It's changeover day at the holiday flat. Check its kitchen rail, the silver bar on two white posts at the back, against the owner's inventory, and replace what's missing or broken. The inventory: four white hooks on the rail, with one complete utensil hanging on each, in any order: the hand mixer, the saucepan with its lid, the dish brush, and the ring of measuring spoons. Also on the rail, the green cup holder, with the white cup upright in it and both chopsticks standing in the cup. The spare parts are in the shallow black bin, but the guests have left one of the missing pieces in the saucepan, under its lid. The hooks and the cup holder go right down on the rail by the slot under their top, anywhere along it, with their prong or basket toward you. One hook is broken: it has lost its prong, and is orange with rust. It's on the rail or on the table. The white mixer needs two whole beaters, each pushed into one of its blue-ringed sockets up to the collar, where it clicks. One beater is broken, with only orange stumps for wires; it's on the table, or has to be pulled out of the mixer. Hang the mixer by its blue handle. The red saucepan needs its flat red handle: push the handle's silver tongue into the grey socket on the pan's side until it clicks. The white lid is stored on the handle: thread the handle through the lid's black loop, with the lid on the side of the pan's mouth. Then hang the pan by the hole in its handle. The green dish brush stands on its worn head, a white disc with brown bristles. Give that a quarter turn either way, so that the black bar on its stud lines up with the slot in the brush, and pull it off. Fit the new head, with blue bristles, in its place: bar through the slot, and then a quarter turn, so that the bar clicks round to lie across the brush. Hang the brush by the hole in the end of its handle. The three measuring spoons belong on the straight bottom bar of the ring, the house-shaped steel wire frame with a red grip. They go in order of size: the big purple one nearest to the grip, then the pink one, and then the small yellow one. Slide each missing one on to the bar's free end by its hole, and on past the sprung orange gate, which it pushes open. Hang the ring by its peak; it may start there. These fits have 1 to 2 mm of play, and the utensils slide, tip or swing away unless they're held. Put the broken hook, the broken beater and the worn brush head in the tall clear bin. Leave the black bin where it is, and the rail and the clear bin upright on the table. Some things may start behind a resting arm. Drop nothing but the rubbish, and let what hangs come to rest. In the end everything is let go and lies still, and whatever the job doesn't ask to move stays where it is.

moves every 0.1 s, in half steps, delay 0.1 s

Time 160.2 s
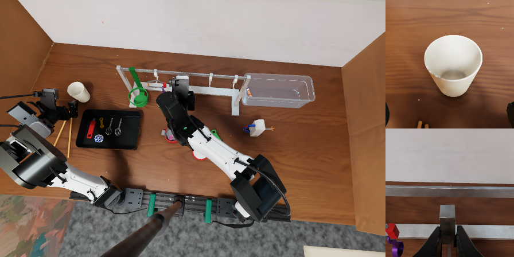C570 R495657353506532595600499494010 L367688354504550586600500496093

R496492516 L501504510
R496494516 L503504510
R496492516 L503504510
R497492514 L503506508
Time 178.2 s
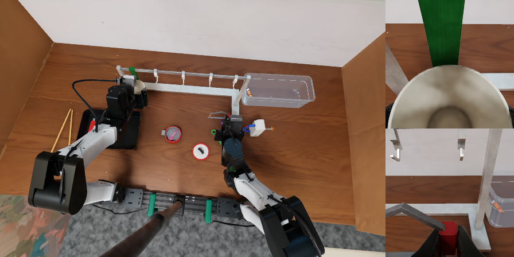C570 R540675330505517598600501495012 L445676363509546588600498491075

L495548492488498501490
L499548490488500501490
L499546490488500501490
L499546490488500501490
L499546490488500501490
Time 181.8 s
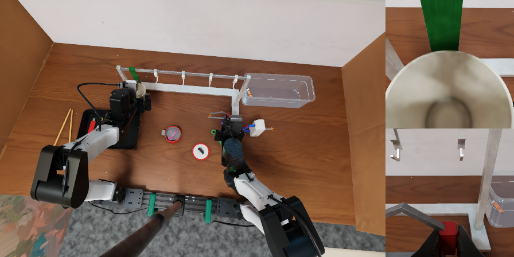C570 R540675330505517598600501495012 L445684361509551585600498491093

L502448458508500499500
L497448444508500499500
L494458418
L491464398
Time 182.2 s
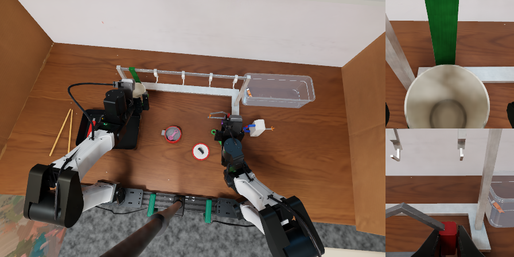C570 R540675330505517598600501495012 L445673354510547587599497490093

L518458408483504508500
L545456427469510513500
L576492455448518521500
L590518472436520526500
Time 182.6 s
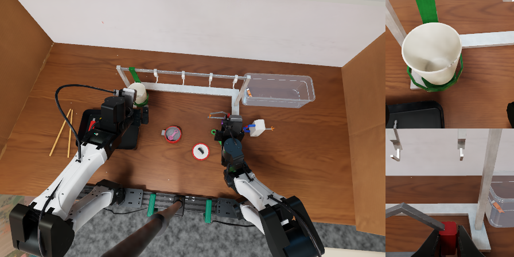C570 R540675330505517598600501495012 L451669338512567574598503481093

L598554475423520531500
L598562473421520531500
L598550477426520529500
L598548475426520527500
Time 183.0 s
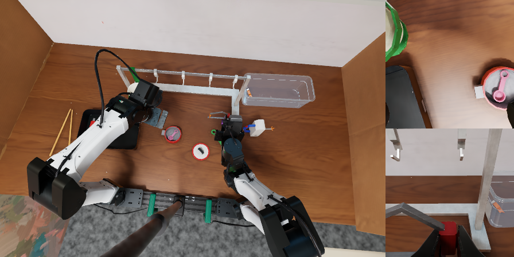C570 R540675330505517598600501495012 L467680332501596529592511463093

L598550473428520525500
L596554471428520523500
L569568467437520518500
L545584464443518513500
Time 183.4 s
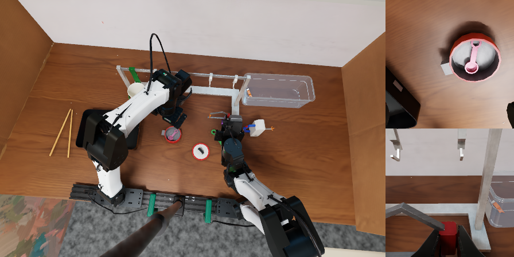C570 R540675330505517598600501495012 L481689328485598489585507448093

L517578464461512508500
L505566469478508502500
L502536476490504499500
L495520472490504503500
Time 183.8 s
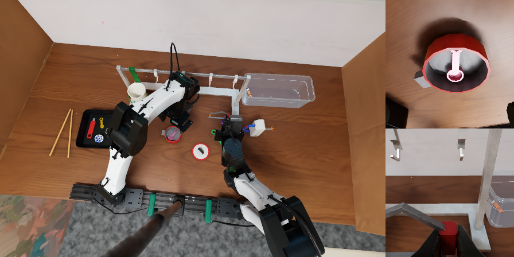C570 R540675330505517598600501495012 L483700325481595476583502444093

L496510476492502503500
L496510478492502503500
L496510478492502503500
L496510478492502505500
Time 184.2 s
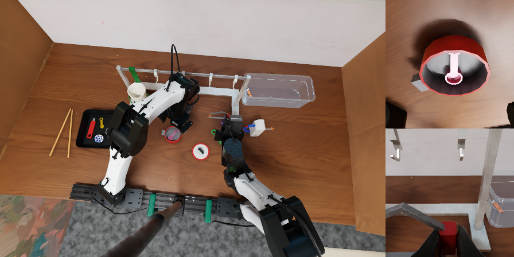C570 R540675330505517598600501495012 L482701324481595474582501443093

L497508484
L499504490
L497504494
L498502496
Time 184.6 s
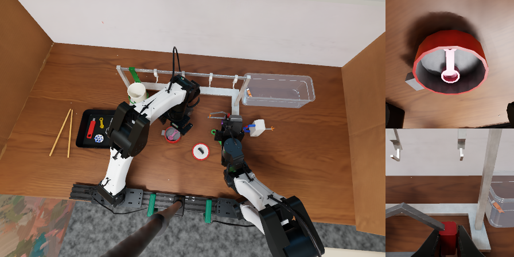C570 R540675330505517598600501495012 L483701322480594473582501443093

L498502496
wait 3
L495510494500498500460
L493520491500498500460
L493526491500498498466
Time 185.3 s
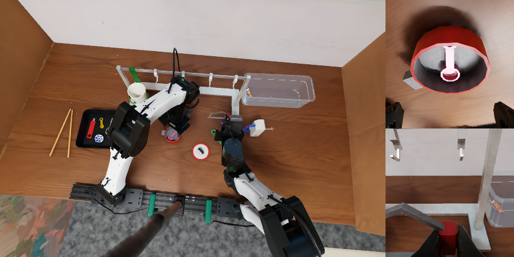C570 R540675330505517598600501495012 L481703320478593471582501443054

L497522494502498496484
L495528492504496496493
L495534492504496496500
L491538489502498500500
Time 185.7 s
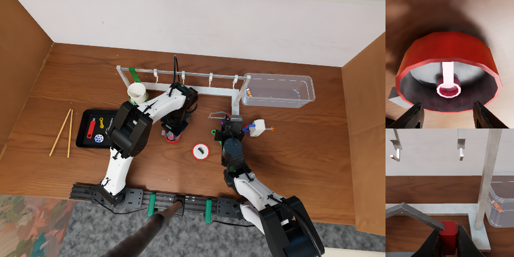C570 R540675330505517598600501495012 L480711318479593470582500443039

L491540489500498500500
L495526494502498498500
L500512500506498497500
L500504500
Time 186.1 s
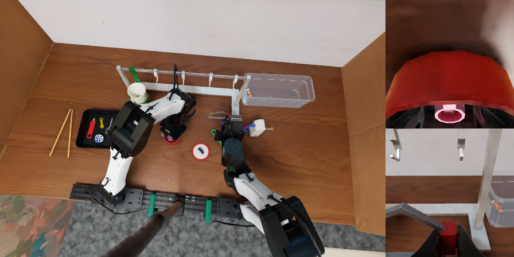C570 R540675330505517598600501495012 L479715317479593470582500443039

L498504498
L498504498
L500504498
L500504500
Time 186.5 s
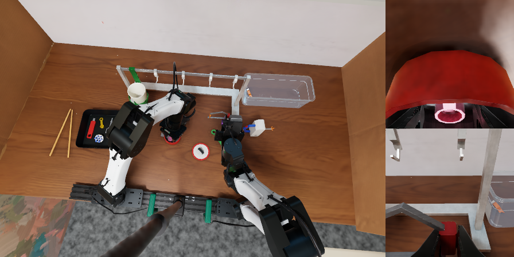C570 R540675330505517598600501495012 L479715317480594471582500443038

L498504500
L500504500
L500504500
L498504500
L498504500
L500504498
L498504500
L498504500
L509476513506498497500
L521446526509498493500
L524424538511496493500
L529408550513496491500
L522426538509498493500
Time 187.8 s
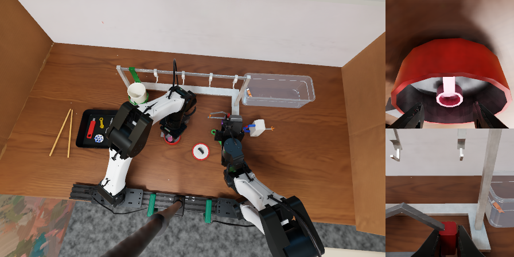C570 R540675330505517598600501495012 L480708318479593470582500443038

L516448525506498497500
L510468517
L510480519506498495500
L510486519508498495500
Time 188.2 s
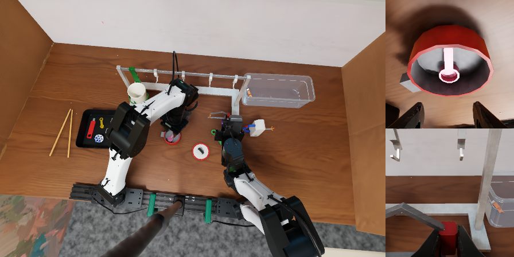C570 R540675330505517598600501495012 L480703319479593470582500443038

L510486517506498495500
L510486517506498495500
L510486517506498495500
L507490515506498497500
L503494510
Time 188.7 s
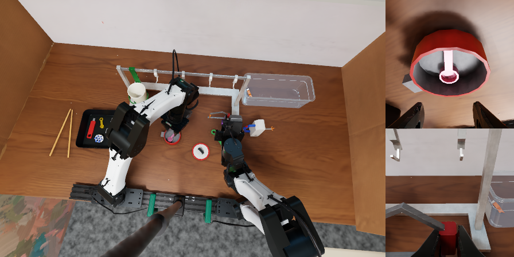C570 R540675330505517598600501495012 L482702320480594472582500443038

L500498504
hold
hold
L491514487
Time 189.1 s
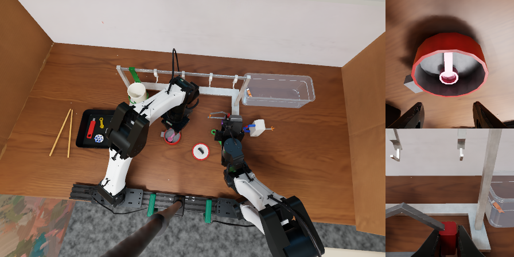C570 R540675330505517598600501495012 L482702321481594472583500444038

L483528471502500502500
L476546460
L476544460
L483540467500502502500
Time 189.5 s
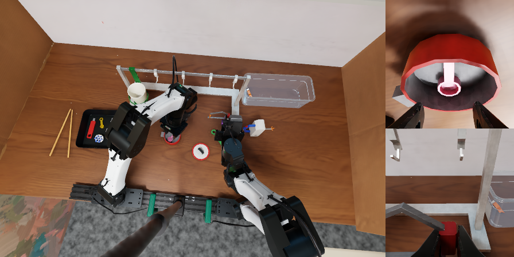C570 R540675330505517598600501495012 L479710317480593471583501445038

L483540471496502504500
L491526487500500502500
L496518498502498500500
L494512497
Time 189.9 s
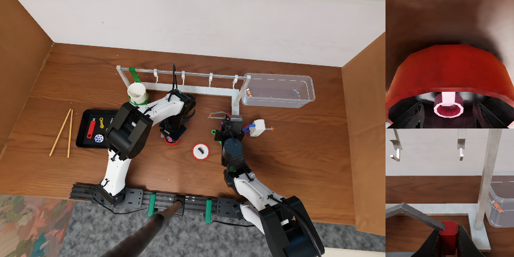C570 R540675330505517598600501495012 L479714316480594472583501445038

L491510493
L491510491
L491510491
L491510491
L491510491
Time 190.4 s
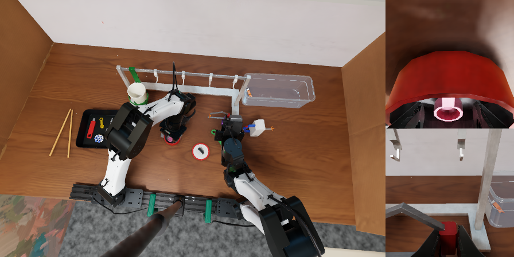C570 R540675330505517598600501495012 L479715316481594472584501445038

L491508491
L493506493
L493504493
L493504493
L493504491
L495504492
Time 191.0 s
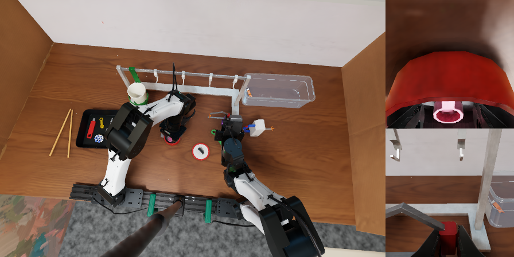C570 R540675330505517598600501495012 L479715316481594472584501445038

L495504492
L495504494
L495504494
L495504494
L495504494
L495504494
L495504494
L495504494
L495504494
L495504494
L495504494498500500462
L495504494498500500462
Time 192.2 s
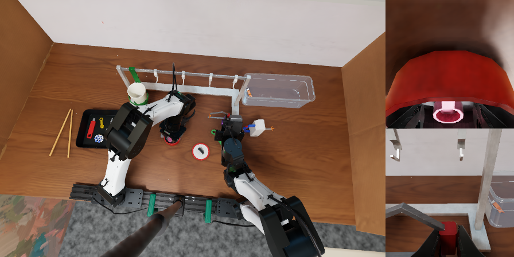C570 R540675330505517598600501495012 L479715315482594471584499446023

L494504501500502504479
L494504501500502504479
L494504501500502504479
L494504501
L494504501
L494504501
L494504503
L494504503
L494504503
L496504502
L496504500
L496504502
L494504503
L494504501
L496504500
L496504500
R492486519496494498490 L503466510506502497490
R481472538494490497490 L510428521512500495490
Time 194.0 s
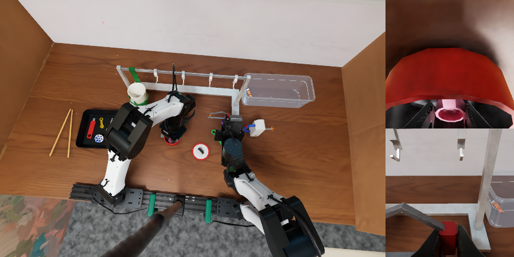C570 R540676330505519598600500495012 L479715315481594471584500445022

R466474561479476492490 L518394516515504489490
R451480579467462489490 L538364517520504478490
R448484569455450490490 L555350505536506456490
R445470557455442496490 L565352490548510437490
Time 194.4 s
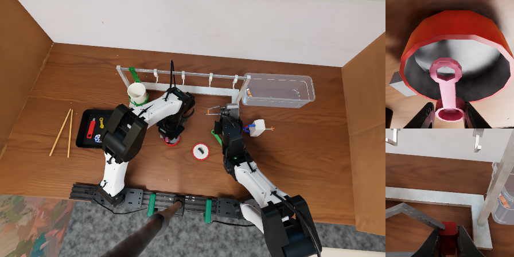C570 R537679339498544590600492506012 L478703315481595476583503444022

R447442535461438508490 L571350469553514425490
R448430519461438514490 L573352459553516419490
R451414490462438524490 L576356457553518417490
R453402472465440533490 L574360453551518419490
